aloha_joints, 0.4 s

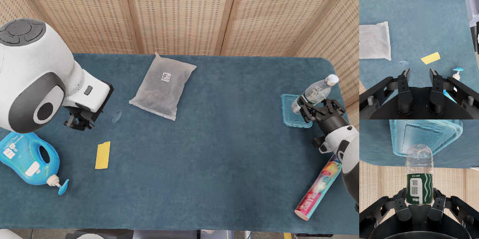R joints -6 32 -24 -129 128 108 -19, 612 -424 114, 91 34 -24, -35 94 1, 59. L joints -31 -27 33 -152 18 127 47, 387 265 234, 0 0 -100, -97 25 0, 45. Camera 168 -4 834, 38 4 -93, 14 -99 1
[-0.538, -0.480, 0.584, -2.655, 0.322, 2.218, 0.825, 0.53, -0.100, 0.565, -0.425, -2.251, 2.230, 1.883, -0.338, 0.70]

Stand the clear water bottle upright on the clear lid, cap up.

[-0.538, -0.480, 0.584, -2.655, 0.322, 2.218, 0.825, 0.53, -0.099, 0.572, -0.426, -2.254, 2.231, 1.889, -0.345, 1.00]
